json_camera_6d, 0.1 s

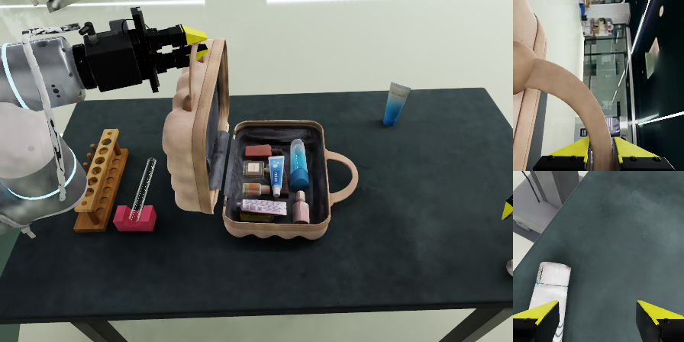R 521 108 723, -36 73 58, -47 -68 57, 59. L -94 -207 604, 94 -27 23, 0 -64 -77, 14. Camera 699, -3 -65 -76
{"right": {"position": [0.521, 0.108, 0.723], "rotation": [-0.805, 0.065, -0.590, -0.469, -0.678, 0.565], "gripper": 0.059}, "left": {"position": [-0.094, -0.207, 0.604], "rotation": [-0.353, -0.721, 0.596, 0.002, -0.638, -0.770], "gripper": 0.014}}

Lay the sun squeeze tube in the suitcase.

{"right": {"position": [0.559, 0.142, 0.703], "rotation": [-0.820, -0.056, -0.570, -0.374, -0.703, 0.605], "gripper": 0.059}, "left": {"position": [-0.094, -0.207, 0.604], "rotation": [-0.353, -0.721, 0.596, 0.001, -0.637, -0.771], "gripper": 0.000}}
